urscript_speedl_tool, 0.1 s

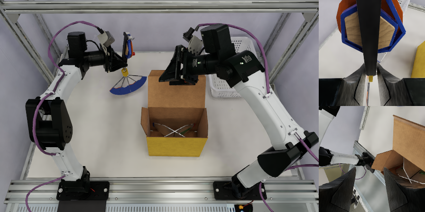R 21 568 438, -79 51 33, 60 73 32, 52. L -150 698 632, 89 24 39, 42 -9 -90, 18. Camera 954, -1 86 51, 100 1 0

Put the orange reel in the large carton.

speedl(in_tool([0.031, -0.077, 0.122, -0.22, 0.16, -0.43]), a=5) # right
rq_move(97) # right
speedl(in_tool([-0.023, 0.099, -0.068, 0.17, -0.18, 0.01]), a=5) # left
rq_move(255) # left
